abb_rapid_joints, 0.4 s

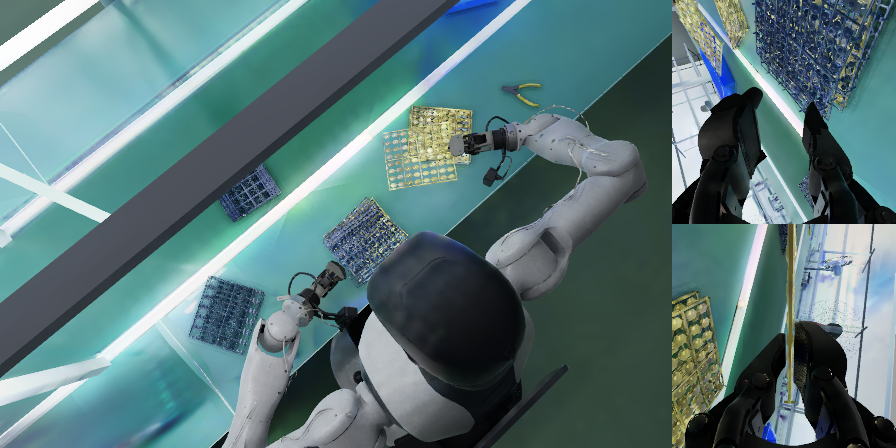R joints -73 3 26 -76 -88 50 -67, 305 -434 157, 54 81 -22, 11 19 98, 6. L joints 65 -28 -37 -126 148 -18 29, 257 44 149, 9 -84 -54, -6 54 -84, 28. Camera 194 101 1394, 13 -11 -99, -66 -75 0
T_ROB_R: MoveAbsJ [-73.1,3.0,26.0,-75.9,-87.9,49.8,-66.8], vmax, fine, tool0;
T_ROB_R: g_MoveTo 5.5;
T_ROB_L: MoveAbsJ [64.6,-27.9,-36.7,-125.5,148.0,-18.0,29.0], vmax, fine, tool0;
T_ROB_L: g_MoveTo 27.7;

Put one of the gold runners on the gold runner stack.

T_ROB_R: MoveAbsJ [-75.7,3.6,21.3,-70.0,-75.3,52.4,-67.4], vmax, fine, tool0;
T_ROB_R: g_MoveTo 0.0;
T_ROB_L: g_MoveTo 26.7;
